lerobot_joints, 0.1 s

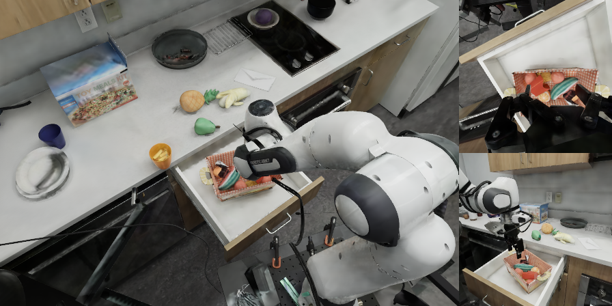R joints -5 -5 16 -149 -2 144 18, 425 79 241, 0 -3 -100, 8 100 -3, 88. Camera -86 351 1239, 51 -17 -84, -32 -95 0
{"j1.pos": -4.9, "j2.pos": -4.8, "j3.pos": 16.2, "j4.pos": -149.3, "j5.pos": -2.0, "j6.pos": 144.3, "j7.pos": 18.0, "grip.pos": 100}

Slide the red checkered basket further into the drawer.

{"j1.pos": -6.2, "j2.pos": 1.1, "j3.pos": 15.0, "j4.pos": -147.8, "j5.pos": -3.4, "j6.pos": 148.7, "j7.pos": 15.2, "grip.pos": 100}
